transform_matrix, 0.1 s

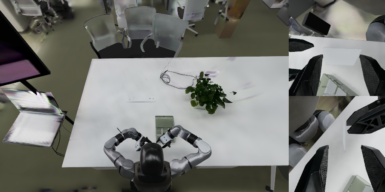R 163 -58 198, -39 66 -64, 82 56 9, 41. L 144 0 173, -53 -76 -39, -33 60 -73, 48. Camera -89 29 1192, 55 1 -83, 0 -100 -2
right matrix: -0.420 0.821 -0.387 0.163 0.490 0.564 0.665 -0.058 0.764 0.089 -0.639 0.198; gripper: 0.041
left matrix: -0.785 -0.327 -0.526 0.144 0.259 0.598 -0.758 0.000 0.563 -0.731 -0.385 0.173; gripper: 0.048

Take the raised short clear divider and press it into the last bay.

right matrix: -0.418 0.818 -0.395 0.162 0.475 0.567 0.673 -0.051 0.774 0.093 -0.626 0.187; gripper: 0.038
left matrix: -0.785 -0.326 -0.526 0.144 0.259 0.599 -0.758 0.000 0.563 -0.731 -0.386 0.173; gripper: 0.047
